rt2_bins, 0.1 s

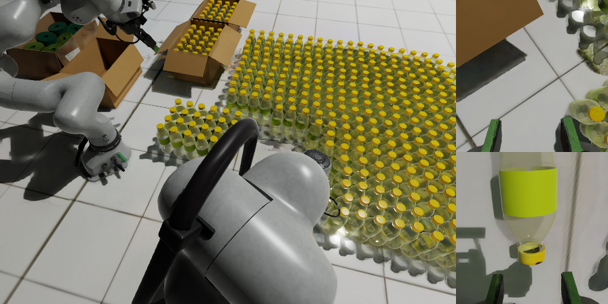R 324 -365 93, 0 0 -100, 59 -80 0, 52. L 349 438 382, 48 1 -88, 0 -100 -1, 52. Camera -87 -467 953, 41 43 -81, 72 -69 0

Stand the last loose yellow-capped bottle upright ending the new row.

0 129 128 118 129 127 128 109 128 128 128 128 128 128 109
